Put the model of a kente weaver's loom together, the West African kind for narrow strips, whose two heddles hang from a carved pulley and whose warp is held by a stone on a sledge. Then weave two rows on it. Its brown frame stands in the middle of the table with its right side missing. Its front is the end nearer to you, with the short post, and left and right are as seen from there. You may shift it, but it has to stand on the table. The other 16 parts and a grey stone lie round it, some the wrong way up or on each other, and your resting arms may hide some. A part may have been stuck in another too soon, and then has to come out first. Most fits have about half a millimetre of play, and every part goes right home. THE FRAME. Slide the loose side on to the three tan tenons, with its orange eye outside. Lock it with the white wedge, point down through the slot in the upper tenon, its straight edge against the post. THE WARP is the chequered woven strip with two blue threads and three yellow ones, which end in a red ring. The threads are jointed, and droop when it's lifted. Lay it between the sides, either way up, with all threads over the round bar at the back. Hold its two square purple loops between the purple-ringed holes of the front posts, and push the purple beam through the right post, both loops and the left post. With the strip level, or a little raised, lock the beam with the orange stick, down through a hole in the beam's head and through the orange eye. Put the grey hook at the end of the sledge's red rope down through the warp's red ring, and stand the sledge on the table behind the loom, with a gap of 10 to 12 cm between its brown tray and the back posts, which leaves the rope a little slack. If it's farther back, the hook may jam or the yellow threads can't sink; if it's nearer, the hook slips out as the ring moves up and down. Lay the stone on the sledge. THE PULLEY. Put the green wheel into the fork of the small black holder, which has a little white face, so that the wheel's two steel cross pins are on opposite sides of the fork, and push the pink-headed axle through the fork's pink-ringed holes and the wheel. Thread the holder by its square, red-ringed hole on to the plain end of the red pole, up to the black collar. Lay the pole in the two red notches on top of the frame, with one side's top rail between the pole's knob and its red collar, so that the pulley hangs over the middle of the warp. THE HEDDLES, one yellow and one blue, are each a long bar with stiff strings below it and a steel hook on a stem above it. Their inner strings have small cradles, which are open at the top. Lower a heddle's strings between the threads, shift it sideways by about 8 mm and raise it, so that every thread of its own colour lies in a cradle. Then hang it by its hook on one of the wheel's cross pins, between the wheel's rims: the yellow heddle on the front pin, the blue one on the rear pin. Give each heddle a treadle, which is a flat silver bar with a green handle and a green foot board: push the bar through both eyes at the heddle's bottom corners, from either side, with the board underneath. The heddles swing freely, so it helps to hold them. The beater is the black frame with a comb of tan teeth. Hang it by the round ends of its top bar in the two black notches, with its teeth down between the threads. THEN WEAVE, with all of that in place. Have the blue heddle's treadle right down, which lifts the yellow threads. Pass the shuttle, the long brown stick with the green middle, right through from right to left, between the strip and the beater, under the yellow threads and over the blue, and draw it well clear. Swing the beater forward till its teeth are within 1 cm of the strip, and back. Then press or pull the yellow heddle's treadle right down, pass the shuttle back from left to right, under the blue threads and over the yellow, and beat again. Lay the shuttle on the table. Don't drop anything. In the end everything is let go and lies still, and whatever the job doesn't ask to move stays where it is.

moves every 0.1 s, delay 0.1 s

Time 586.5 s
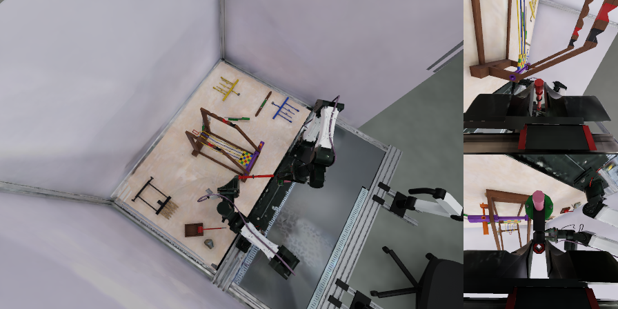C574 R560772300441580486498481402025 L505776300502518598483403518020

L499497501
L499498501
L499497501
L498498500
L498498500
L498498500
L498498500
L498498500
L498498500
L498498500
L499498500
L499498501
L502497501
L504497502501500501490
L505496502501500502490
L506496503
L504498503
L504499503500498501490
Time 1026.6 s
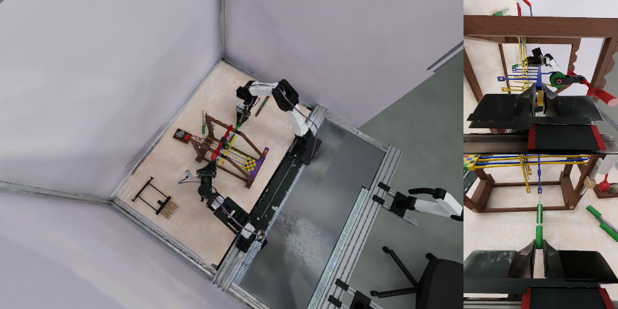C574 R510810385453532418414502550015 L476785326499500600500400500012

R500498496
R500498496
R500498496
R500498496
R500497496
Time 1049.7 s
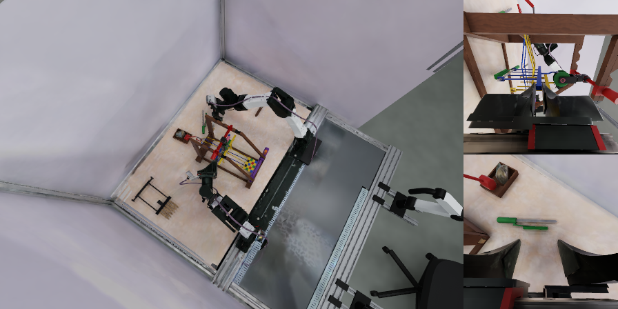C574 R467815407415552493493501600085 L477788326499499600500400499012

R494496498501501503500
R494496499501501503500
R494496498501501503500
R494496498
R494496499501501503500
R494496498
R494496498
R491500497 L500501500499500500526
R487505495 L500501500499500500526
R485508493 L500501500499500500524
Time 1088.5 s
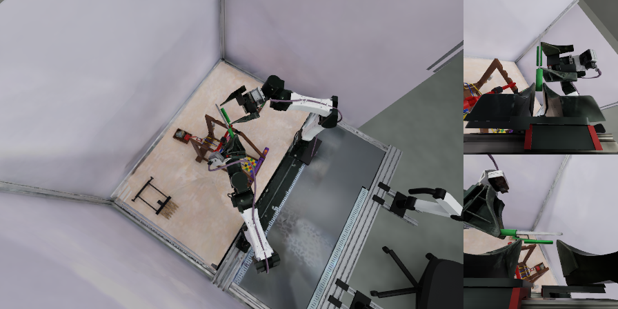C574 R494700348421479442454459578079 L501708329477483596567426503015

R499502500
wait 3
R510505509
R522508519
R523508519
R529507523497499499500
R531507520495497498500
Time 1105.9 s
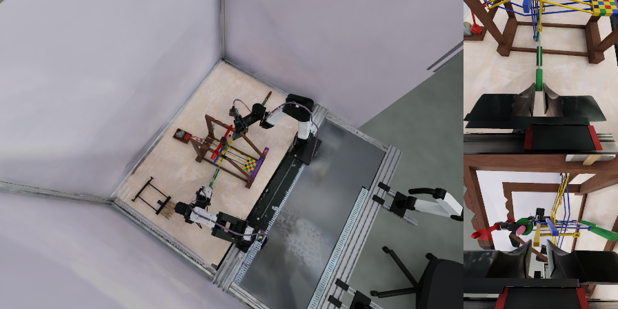C574 R500782356415499447499600501032 L470806291535537586592503462015

R498496502502500502500
R498496502
R498496501
R499497501
R499497501
R499497501
R499497501
R499497501
R499497501
R499497501
R499498501
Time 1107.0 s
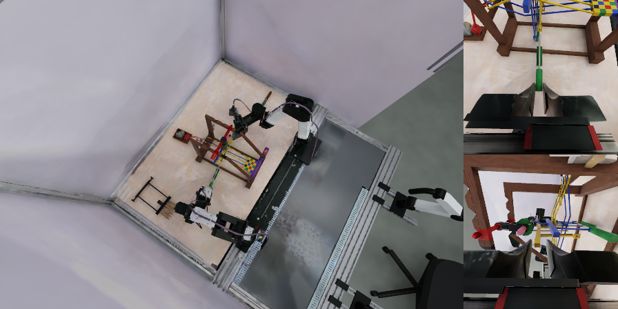C574 R499781357415499447497600502032 L470806291535537586592503462015

hold
hold
hold
hold
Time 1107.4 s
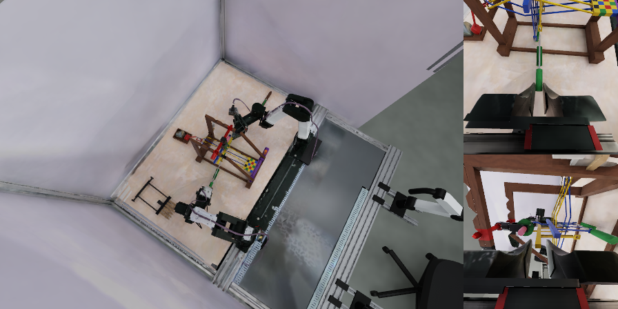C574 R499781357415498447496600503032 L470806291535537586592503462015

R501499500500500500468
R501499500500500500468
R501499500500501500480
R501499500500501500488
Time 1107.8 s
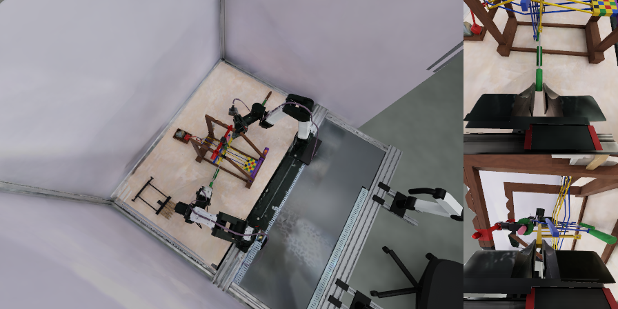C574 R499781357415499447497600502012 L470806291535537586592503462015

R501499500500501500488
R501499500500501500488
hold
hold
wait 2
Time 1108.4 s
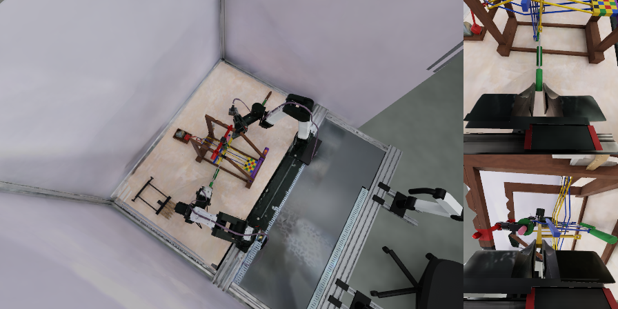C574 R499781357415498447497600503012 L470806291535537586592503462015

hold
hold
hold
hold
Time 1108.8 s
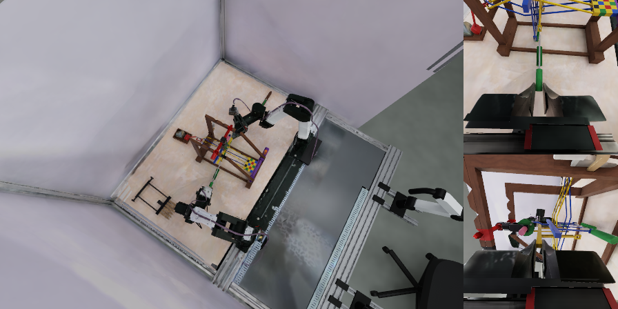C574 R499781357415498448496600503012 L470806291535537586592503462015

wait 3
L500500502500501500490
L500499505500502500490
L499499507500503500490
L501500508499504499490
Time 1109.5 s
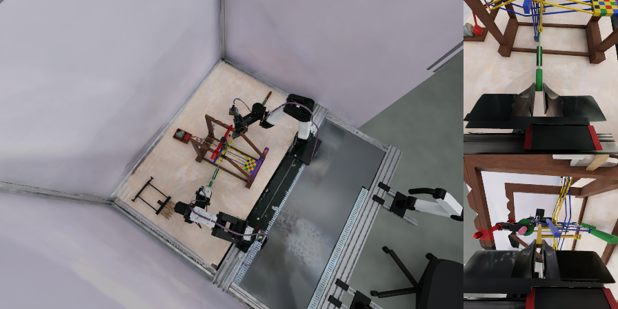C574 R499781357415499448497600503012 L470805292535537586592504461015

L502502508499504498490
L504502507499504498490
L504502504499503498490
L505502502
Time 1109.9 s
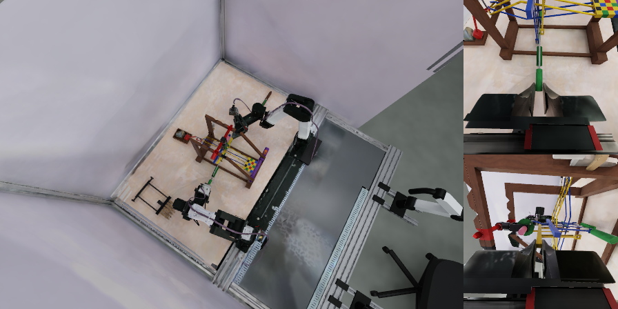C574 R499781357415499448497600503012 L469805295537537585591504458015

L504502500
L504502499
L504502499
L504502499
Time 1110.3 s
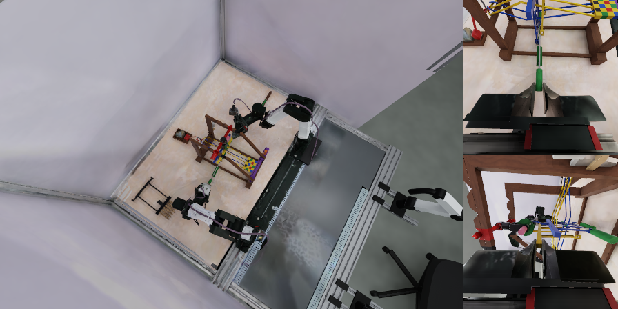C574 R499781357415499448497600503012 L469805295538537585591503458015

L504502500
L504503500
L503502500
L503502500
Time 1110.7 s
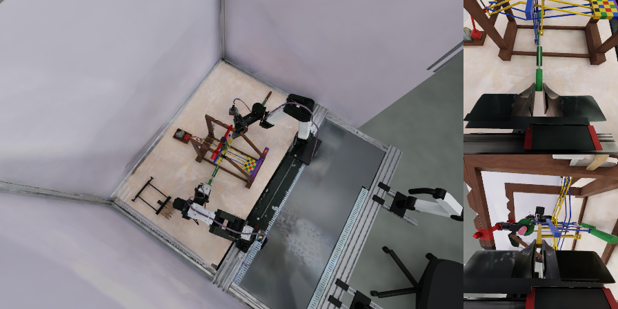C574 R499781357415499448497600503012 L469805295538537585591503458015

L503502500
L503502500
L503502500
L503502500
L503502500
L502502499
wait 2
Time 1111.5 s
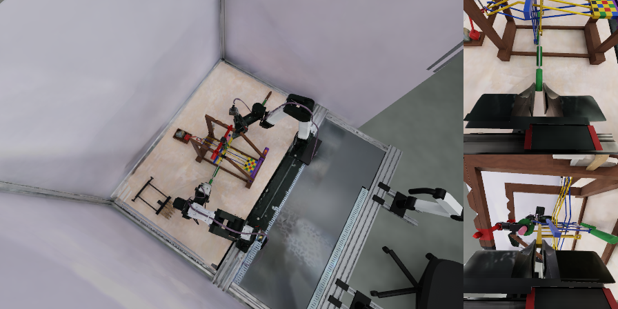C574 R499781357415499448497600503012 L470805295539537584590503457015

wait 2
L501501501
L502501502
L503501504
L503502505
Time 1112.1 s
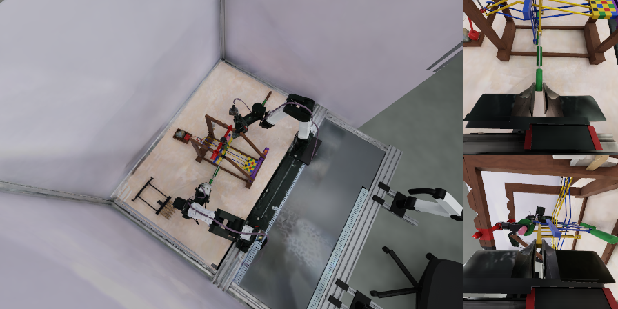C574 R499781357415499448497600503012 L470805295540537584590503456015

L502502504
L502501502
L502501500
L503501499
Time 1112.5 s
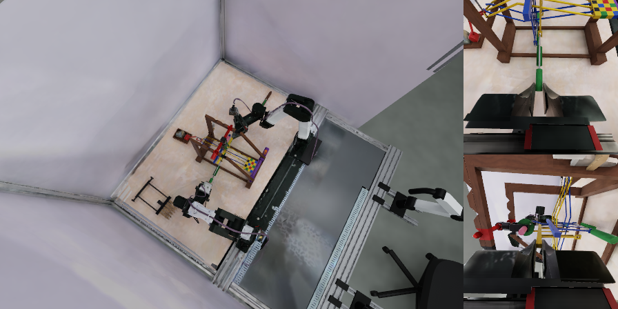C574 R499781357415498448497600503012 L470805297540537584590504456015

L503501499
L503501499
L503501499
L503501499
L503501499
L503500499
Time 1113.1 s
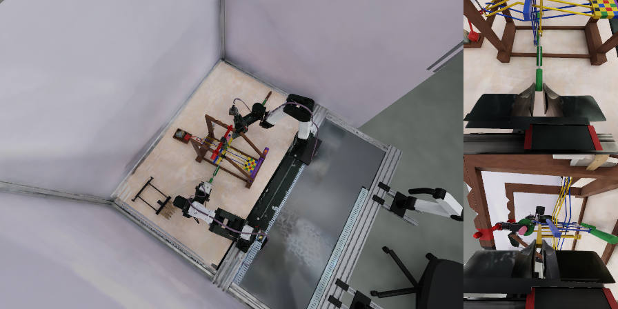C574 R499781357415498448497600503012 L470806297540537584590503456015

hold
L500498500
L500498500
L500498500
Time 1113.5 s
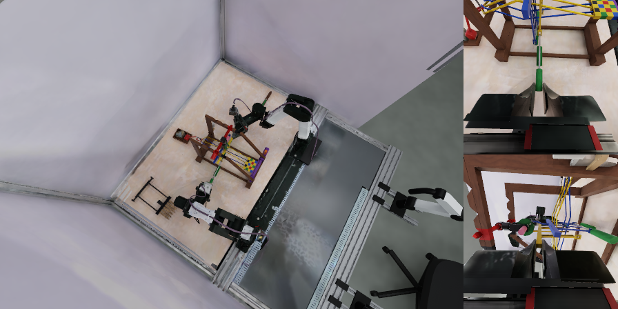C574 R499781357415499448497600503012 L471806297540537584590501457015

L500498500
L500498500
L500498500
L500498500
L500498500
L500498500
hold
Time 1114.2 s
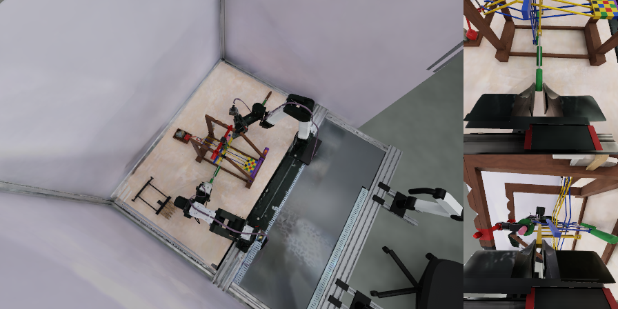C574 R499781357415499448497600502012 L471806297539537584590502457015

hold
L501500502
L502500503
L502500505
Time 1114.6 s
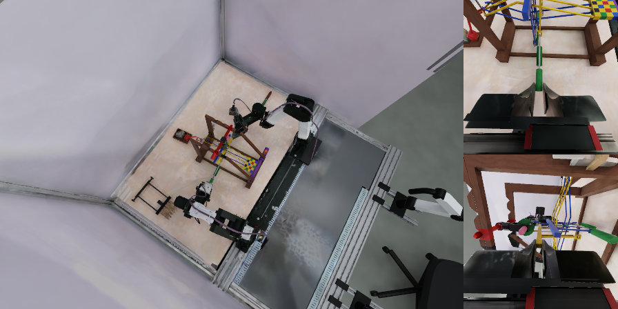C574 R499781357415498448497600502012 L471806297539537584590503457015

L502499505
L501500504
hold
hold
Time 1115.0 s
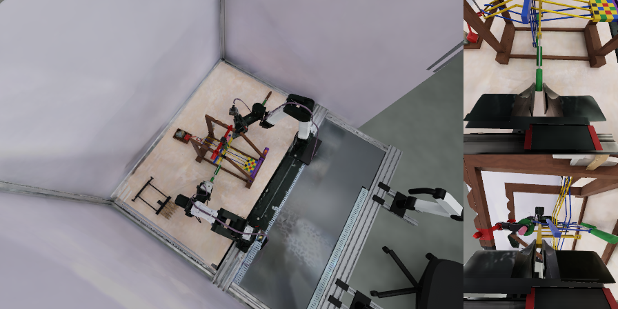C574 R499781357415498448497600502012 L472805298539537584590503457015

hold
hold
L500501502
L501501505
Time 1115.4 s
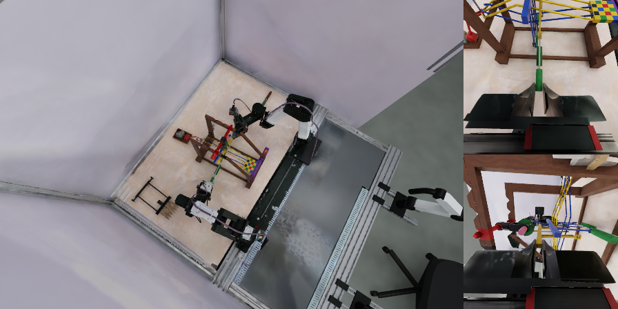C574 R499781357415498448497600502012 L472806298539537584590502457015

L502500507500502500490
L502500508
L501500509
L501500509500502500490
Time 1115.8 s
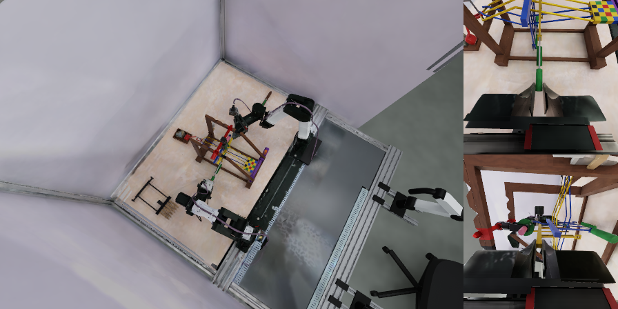C574 R499781357415499447497600502012 L472806300540537584590503456015

L501501510
L500501510
L500501508
L499501505
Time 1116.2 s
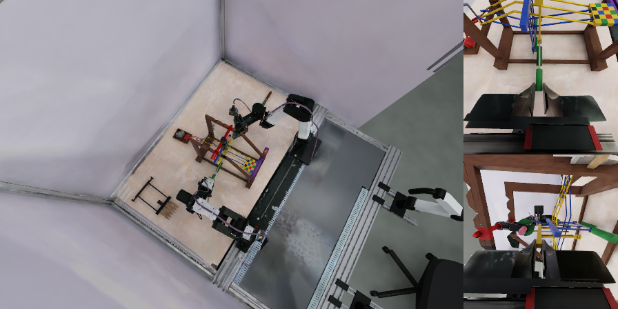C574 R499781356415499447497600502012 L473805303542537583589503454015

L498501502
L498501500
L498501500
L498501500
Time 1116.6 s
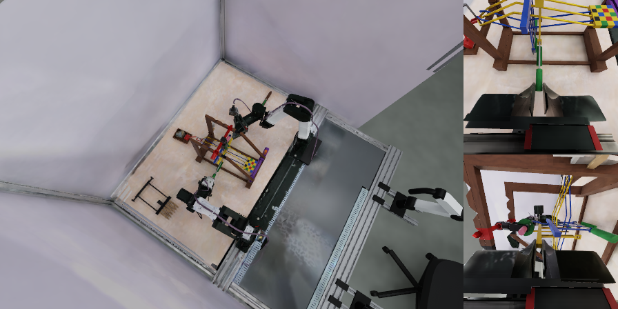C574 R499781357415499447497600502012 L474805303542537583589502454015

L498501501
L498501500
L498501500
L498501500
L498501500
L498501500
L498501501
L498501500
L498501500
L498501501
L498501501
L498501500
L498501501
L498501500
L498501500
L498501500
L498501501
L498501501
L498501501
L499501503
L501501506499501500490
L502501509
L503501511
L504501512
L504501511
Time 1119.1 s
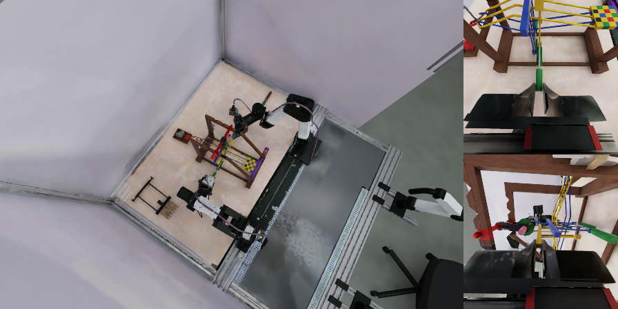C574 R499781357415499447497600503012 L474805305542537583588503453015

L504502511
L504502510
L503502507
L503502506499500500490
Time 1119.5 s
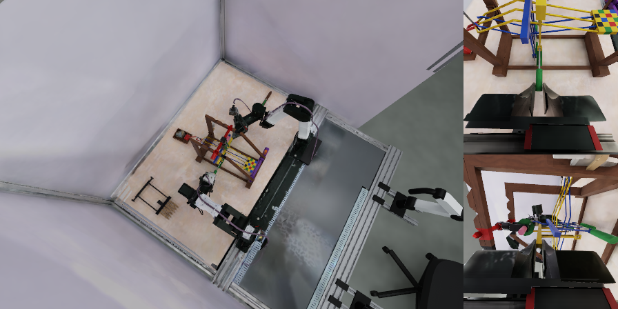C574 R499781357415498448497600503012 L475806309544537582588502453015

L503501506
L502501505
L501502504
L500502501
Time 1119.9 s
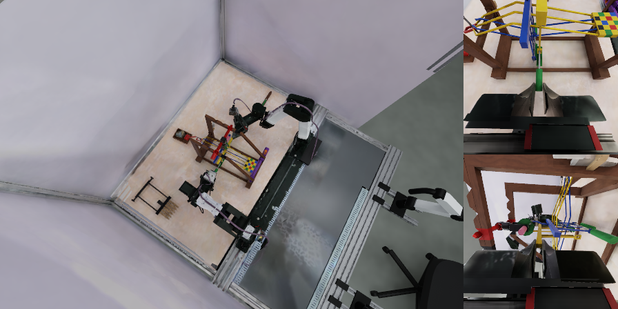C574 R499781357415498448497600503012 L476806311544537582588501452015

hold
hold
hold
hold
hold
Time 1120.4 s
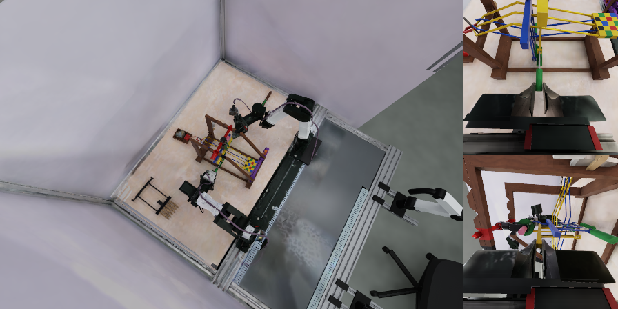C574 R499781357415498448497600503012 L476806311544537582588501452015

hold
L502501503
L503501505
L504500507
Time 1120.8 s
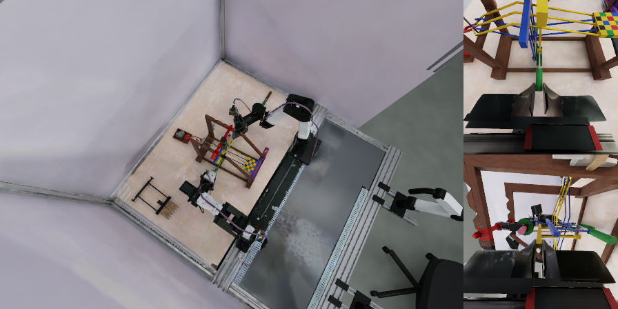C574 R499781357415499448497600503012 L477806311544537582588501452015

L504500508
L504500507
L504500508
L502500505
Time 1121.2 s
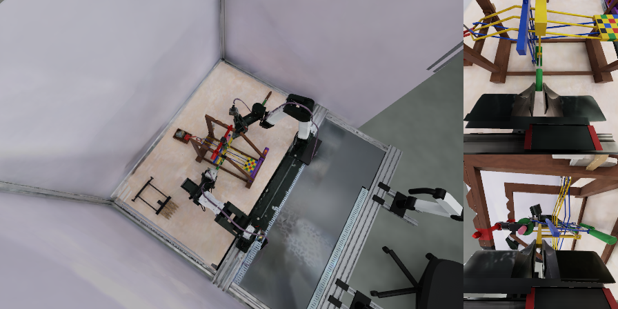C574 R499781357415499448497600503012 L478806314544537582588502452015

L502500505
L502500505
L502500504
L501500502
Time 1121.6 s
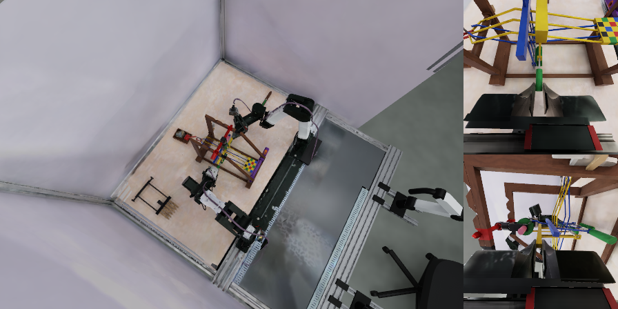C574 R499781357415499448497600503012 L479806316544537582588501452015

hold
hold
hold
L500500501
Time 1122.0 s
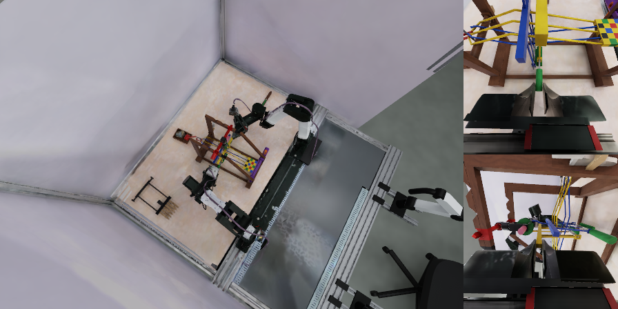C574 R499781357415499448497600503012 L479806316544537582588501452015

L501500503
L502500505
L503499506
L503499506
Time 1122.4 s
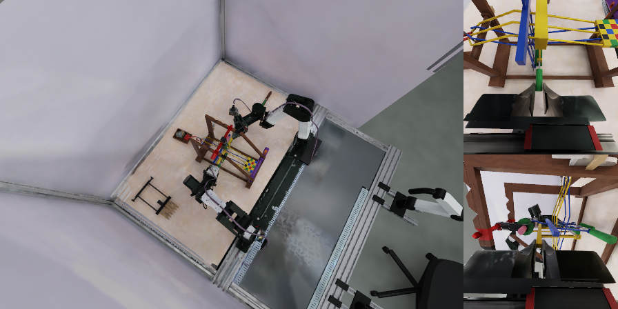C574 R499781357415499448497600503012 L480806317544537582588501452015

L503499506
L502499504
L501499503
L501499502
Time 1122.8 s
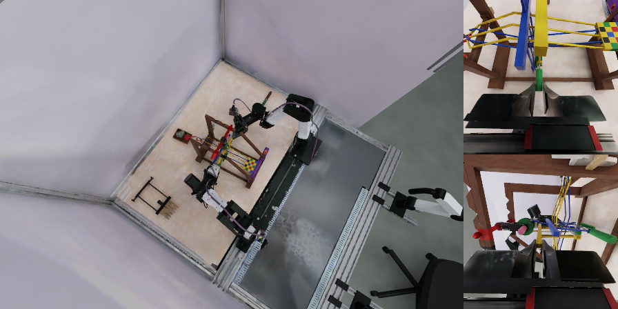C574 R499781357415499448497600502012 L481806318544538582588501453015

hold
hold
L501499502
L502499504
L502499505
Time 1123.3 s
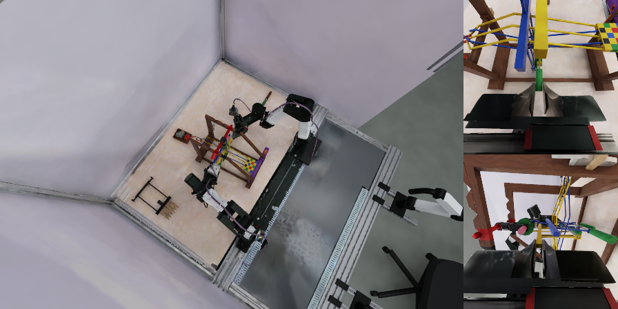C574 R499781357415499448497600502012 L481806319543538582588501453015

L503499507
L503499508
L503499508
L504498509
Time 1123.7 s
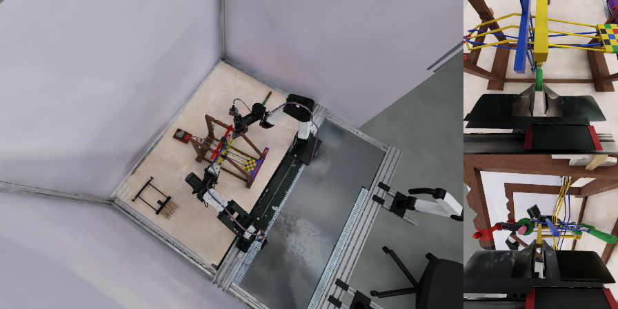C574 R499781357415499448497600502012 L481806319543538582588501453015

L504498509
L502498505
L501498503
L500498502
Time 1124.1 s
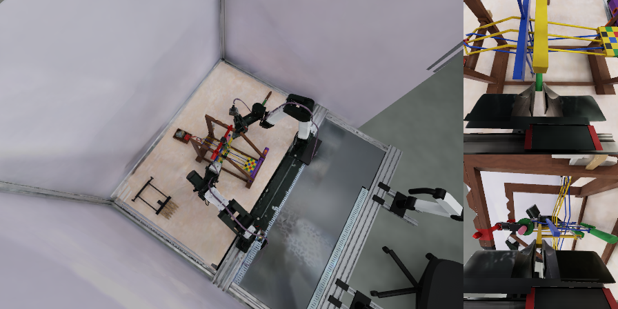C574 R499781357415499448497600502012 L483806322543539582588501453015

L500498502
L500498501
L500498502
L500498501
L500498501
L500498502
L500498501
L499498501
L500498501
L500498502
L500498501
L500498502
L500498502
L500498501
L500498501
L500498502
L500498502
L500498501
L500498501
L500498501
L500498501
L500498501
L500498502
L501497503
L501497503
L501497503
L501497503
L501497503
L501497503
L501497503
L501497503
L501497503
L501497503
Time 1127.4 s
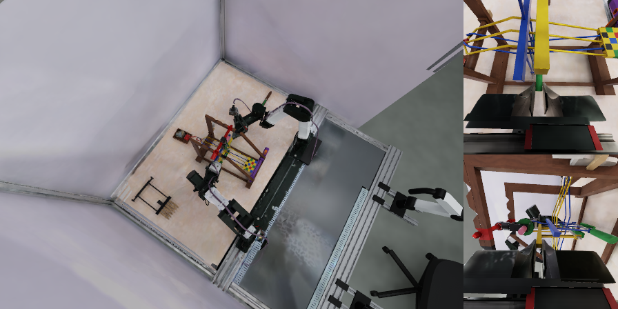C574 R499781357415499448497600503012 L483806322543539582588501453015

L500497501501501501514
L499496499502501501514
L499496499502501501513
L497497498
L497499497
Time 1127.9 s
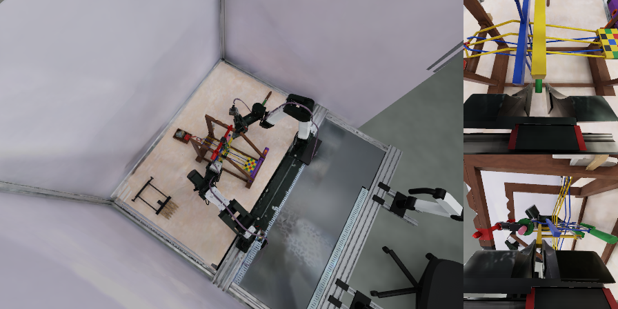C574 R499781357415499448497600503012 L483805322543538582588502453028

L497500497
L498500497
L498500497
L498500497
L498500496
L498500496
L499500497
L500500497
L499500497
L499500497
L499500497
L499500497
L499500497
L499500497
L499500497
L499500497
L499500497
L500500497
L500500497
L500500497
L500500497
L500500497
L500500497
L500500497
R500500500500500500522 L499500494
R500500500500500500522 L497499490
R500500500500500500521 L494498483
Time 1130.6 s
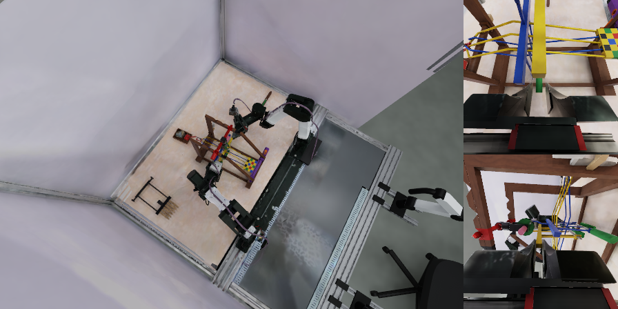C574 R499781357415499448497600502022 L483805322543538582588502452028

L493497480
L494496481
L496496484
L498495487
